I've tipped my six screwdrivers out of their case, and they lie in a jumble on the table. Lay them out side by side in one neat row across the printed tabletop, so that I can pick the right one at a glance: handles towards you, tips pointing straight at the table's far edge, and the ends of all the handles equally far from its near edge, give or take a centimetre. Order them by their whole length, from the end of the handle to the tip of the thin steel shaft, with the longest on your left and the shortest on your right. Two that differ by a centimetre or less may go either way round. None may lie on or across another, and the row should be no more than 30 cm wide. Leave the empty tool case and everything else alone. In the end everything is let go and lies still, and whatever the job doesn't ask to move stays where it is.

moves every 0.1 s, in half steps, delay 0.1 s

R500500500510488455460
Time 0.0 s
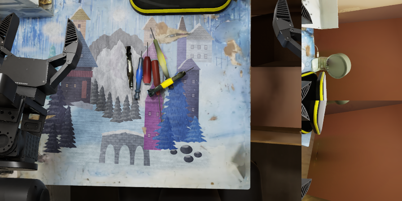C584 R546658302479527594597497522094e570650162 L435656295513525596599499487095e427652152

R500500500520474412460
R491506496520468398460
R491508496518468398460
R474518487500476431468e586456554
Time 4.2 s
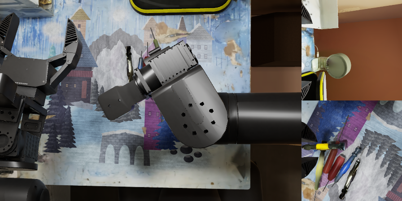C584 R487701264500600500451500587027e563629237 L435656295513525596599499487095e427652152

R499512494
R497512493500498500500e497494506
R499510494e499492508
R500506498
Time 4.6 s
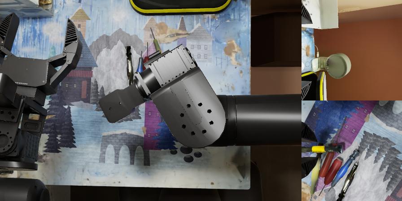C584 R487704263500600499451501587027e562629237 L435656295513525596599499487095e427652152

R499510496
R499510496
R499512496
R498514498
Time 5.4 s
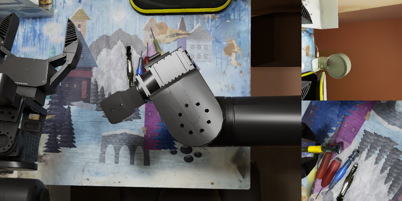C584 R487707262500600500451500587027e562630236 L435656295513525596599499487095e427652152

R498506498
R498504498
R498504498500500500473
R498504498500500500473
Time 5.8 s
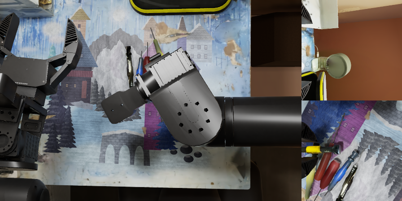C584 R487708262500600500451500587027e562630236 L435656295513525596599499487095e427652152

R500502498500500500482
R500502498500500500487
R500502498500500500487
R500502498500500500487
R500496498
R500490498
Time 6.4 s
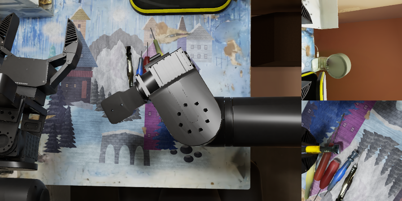C584 R487708262500600500451500587014e561630236 L435656295513525596599499487095e427652152

R500484500
R501482504
R501484506
R501490504
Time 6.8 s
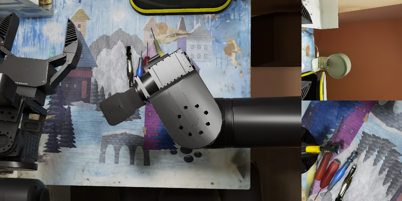C584 R486706261500600499450501587014e562630236 L435656295513525596599499487095e427652152

R501494504
R501496504
R501498504
R501498504
R502498502
hold
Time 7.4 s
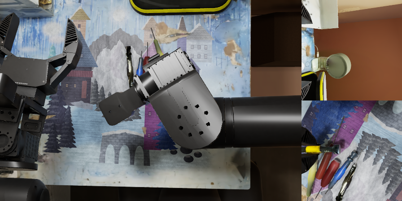C584 R486706262500600500450500587014e562629237 L435656295513525596599499487095e427652152

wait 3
R507498485500484500490
R513498472500468500490
R519498461498462500490
R518498456498462502490
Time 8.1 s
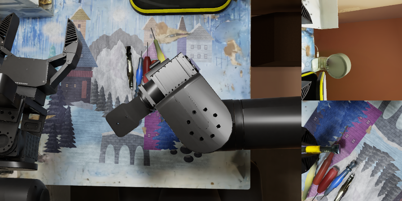C584 R488705258500600500438501579014e566628237 L435656295513525596599499487095e427652152

R519498453500462502490
R521498451500462500490
R519498453498462500490
R518498455498462502490
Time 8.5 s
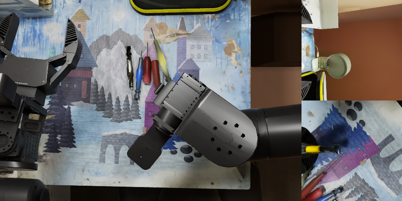C584 R492705250500600499421501561014e573625237 L435656295513525596599499487095e427652152

R521498453500462502490
R521498453500464500490
R519498453498464500490
R519498453498462502490
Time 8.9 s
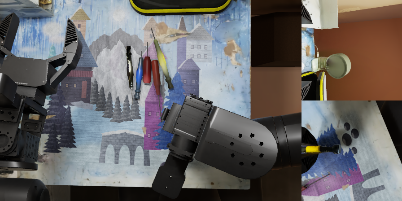C584 R497704239500600498406501535014e580622237 L435656295513525596599499487095e427652152

R520506455500462502490
R520512457500462502490
R514524466498470500490
R510532477498480500490
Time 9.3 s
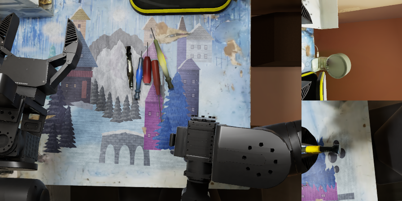C584 R500705231500600498401500511014e583619238 L435656295513525596599499487095e427652152

R506530489500490500490
R503524494
R499514496500500500514
R499506496498500500509
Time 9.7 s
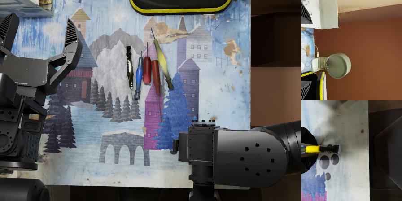C584 R502711229500600498400500502014e583619238 L435656295513525596599499487095e427652152

R498502498498500500507
R496502497
R496502497
hold
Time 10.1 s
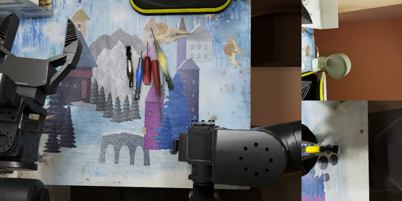C584 R502711228500600497400501502021e582620237 L435656295513525596599499487095e427652152

hold
R498488498
R498478500
R500466502
R501460506
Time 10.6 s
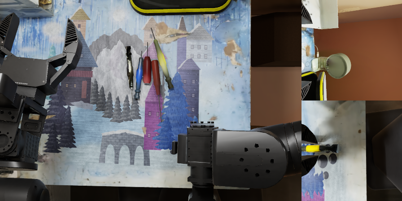C584 R501709228500600496400501502021e582619238 L435656295513525596599499487095e427652152

R499474504
R499490504
hold
hold
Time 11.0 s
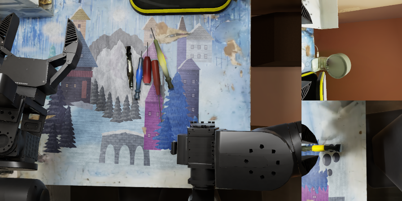C584 R501705228500600497400500502021e583617239 L435656295513525596599499487095e427652152

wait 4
R487500518502500502500
R474500534501498504500
R461498550501496506500
R458498555503498505500
R457500557503498505500
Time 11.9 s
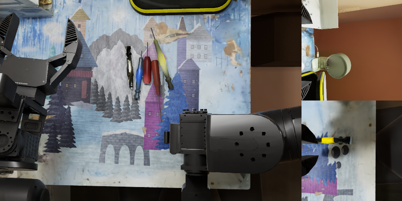C584 R496704235498600497400498501021e580616241 L435656295513525596599499487095e427652152

R456500553501498506500
R457498557503498505500
R457498557503498505500
R458500555501498504500
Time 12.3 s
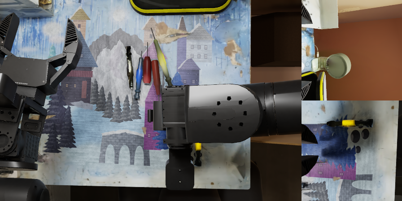C584 R487704246494600498400494499021e573615244 L435656295513525596599499487095e427652152

R459500558501498504500
R458498555503498505500
R458498555503498505500
R458498553501498506500
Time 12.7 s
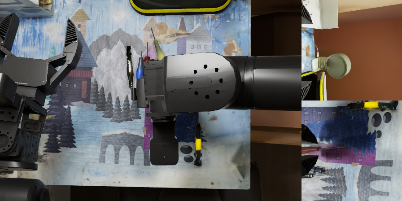C584 R479704256491600499400491497021e565613247 L435656295513525596599499487095e427652152

R459498558501498504500
R475500536
R476500530502498502500e476508498
R474502530e474508497
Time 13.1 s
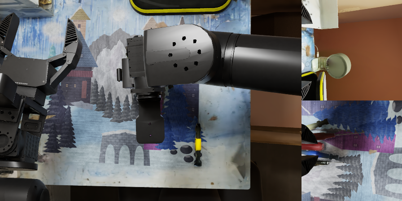C584 R472704265488599499401488495021e557612249 L435656295513525596599499487095e427652152

R472500532501500504500
R485500518
R489500516
R485500518
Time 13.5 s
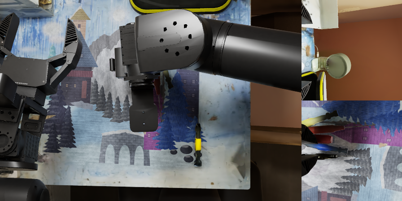C584 R468704270487599500401487495021e552613248 L435656295513525596599499487095e427652152

R485498518
R489500514502500502500
R488500512
R490500510
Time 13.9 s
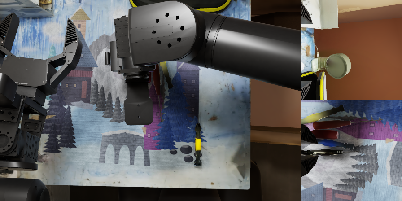C584 R466704273486599500401486495021e549612249 L435656295513525596599499487095e427652152

R488498512500498502500
R490500510
R495500507
hold
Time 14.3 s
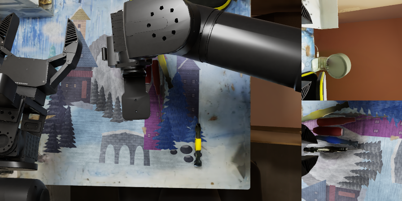C584 R465704275485599500401485494021e547612249 L435656295513525596599499487095e427652152

hold
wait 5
R498506500
R498512502
R500514500
